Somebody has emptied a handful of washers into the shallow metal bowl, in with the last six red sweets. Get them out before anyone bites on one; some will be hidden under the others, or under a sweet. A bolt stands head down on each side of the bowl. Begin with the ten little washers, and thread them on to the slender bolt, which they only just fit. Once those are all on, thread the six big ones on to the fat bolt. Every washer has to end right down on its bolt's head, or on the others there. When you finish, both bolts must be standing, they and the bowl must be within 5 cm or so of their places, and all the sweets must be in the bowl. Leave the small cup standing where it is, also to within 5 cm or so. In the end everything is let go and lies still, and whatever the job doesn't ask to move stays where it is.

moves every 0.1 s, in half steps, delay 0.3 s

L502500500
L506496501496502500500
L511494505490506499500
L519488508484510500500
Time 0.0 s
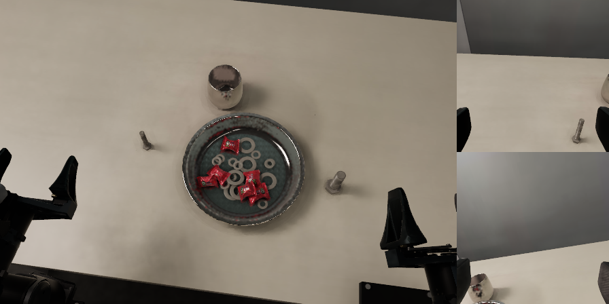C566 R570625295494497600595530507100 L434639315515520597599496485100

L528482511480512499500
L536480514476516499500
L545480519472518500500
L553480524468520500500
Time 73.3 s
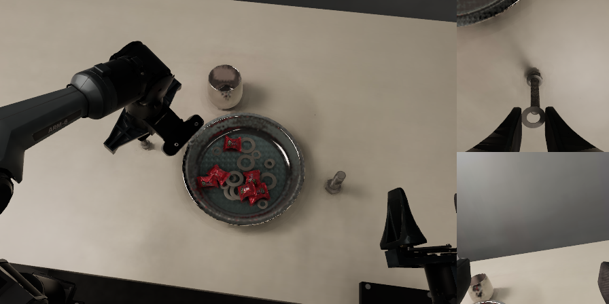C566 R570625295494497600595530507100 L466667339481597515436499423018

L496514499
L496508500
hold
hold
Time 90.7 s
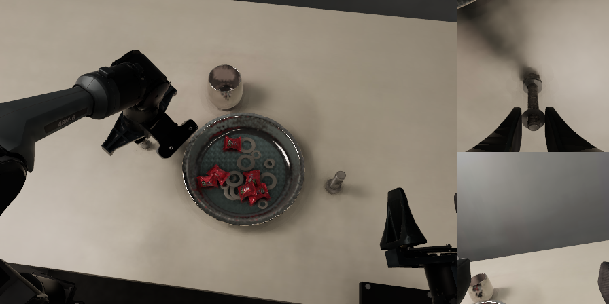C566 R570625295494497600595530507100 L463675342479597514436498423018

L502524500
L502516500500498500514
L502508500500498500509
hold
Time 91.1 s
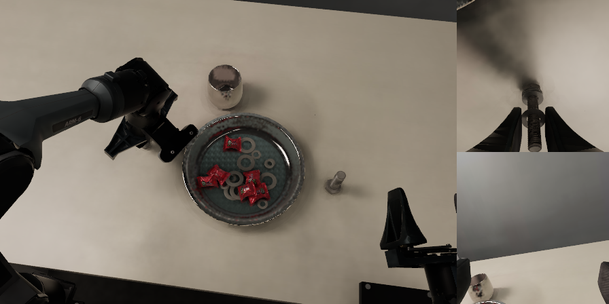C566 R570625295494497600595530507100 L463679342479597514436497423018

hold
hold
hold
hold
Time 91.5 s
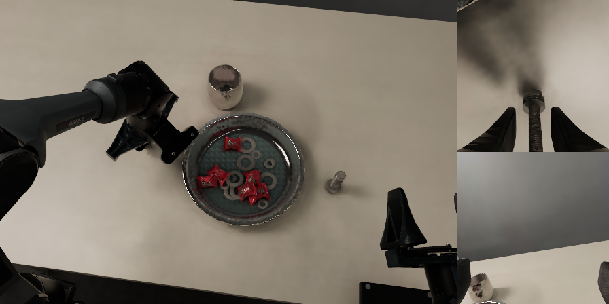C566 R570625295494497600595530507100 L463681342479597514436498423027

L511478493
L518458486
L541444477500500498500
L561434472499496494500
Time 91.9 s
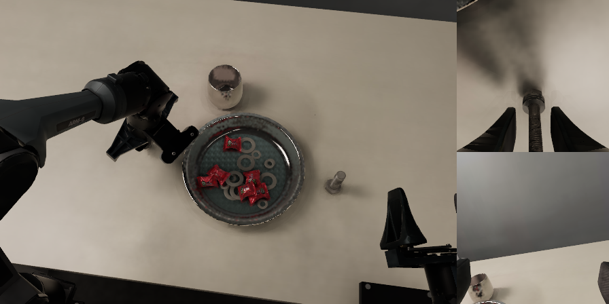C566 R570625295494497600595530507100 L463681342479597514437498423027

L581452474497492488500
L590472477494488485500
L588488481494486485500
L589500483490486487500
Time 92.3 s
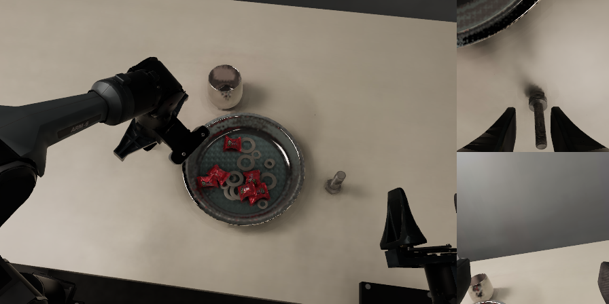C566 R570625295494497600595530507100 L471673338480597514436498423027

L591504483490486487500
L589502483490488487500
L588502481490488485500
L590500481490486485500
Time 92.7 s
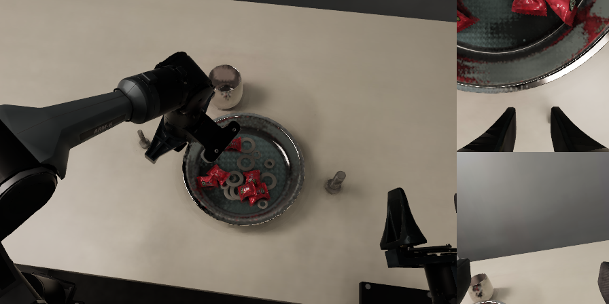C566 R570625295494497600595530507100 L486673337486598511441501419027

L589500483490486487500
L591500483488486487500
L589500483488488485500
L582498482490488485500
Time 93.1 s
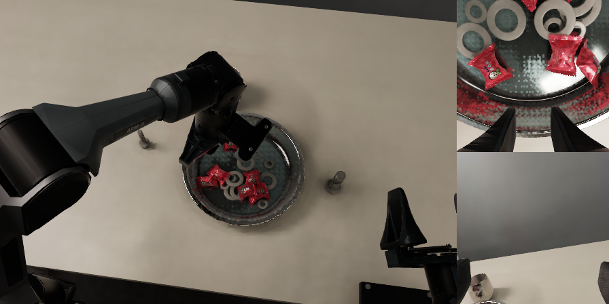C566 R570625295494497600595530507100 L498674335492599508445502416027

L559496485493492489500
L551496486493492491500
L545496488495494491500
L543496489495494491500
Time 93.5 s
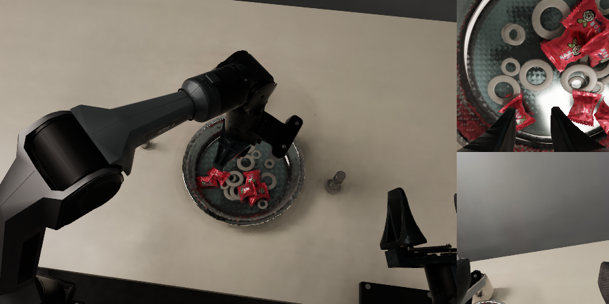C566 R570625295494497600595530507100 L512675334498600504451502413027

L539496489495494491500
L535494490495496491500
L529494490495496493500
L527494491497496492500
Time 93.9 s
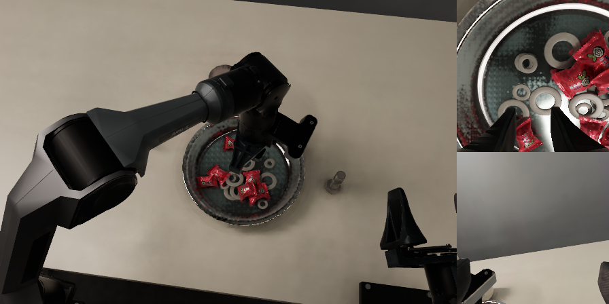C566 R570625295494497600595530507100 L518675333502600502453503412027

L525494491497496494500
L525492491497496492500
L525492493497498492500
L519492494497498494500
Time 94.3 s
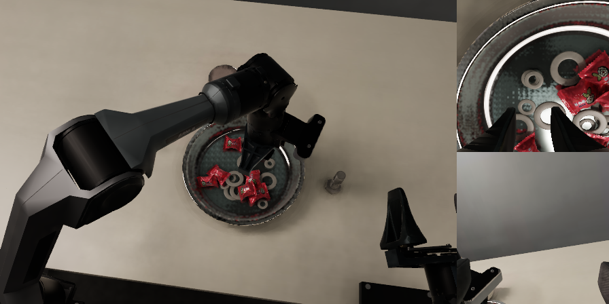C566 R570625295494497600595530507100 L522676333504600501455503411027

L513492494
L509492495
L507492495
L507492495
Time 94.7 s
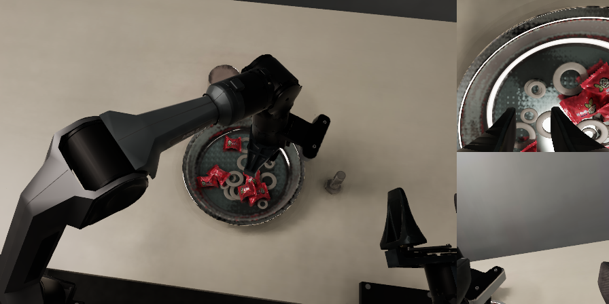C566 R570625295494497600595530507100 L524676332506600501456504410027

L507492495
L507494495
L503496496
hold
hold
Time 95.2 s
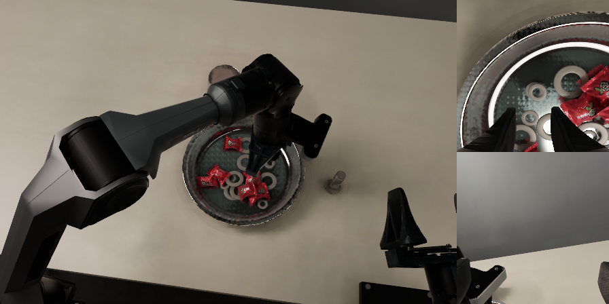C566 R570625295494497600595530507100 L525675332507600501457504410027

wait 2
L500508500498500502500
L502518498497500504500
L501526496495500507500
L501532496495500507500
L501534496
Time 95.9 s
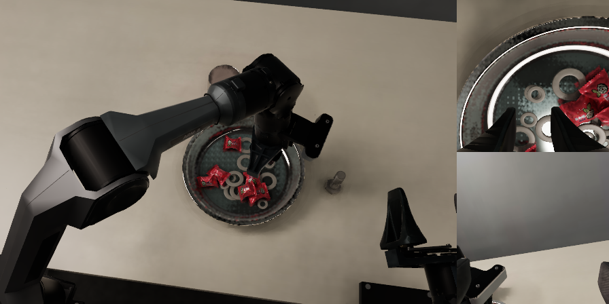C566 R570625295494497600595530507100 L525675331507600500457503410027

L502532498
L502532500
L502534500
L502532500
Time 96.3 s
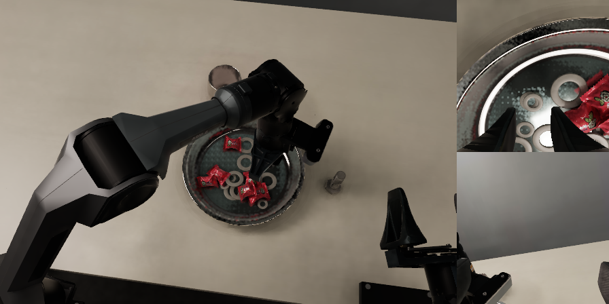C566 R570625295494497600595530507100 L525680331504600498457499410027

L502528500
L502522502
L500518502
L500516500
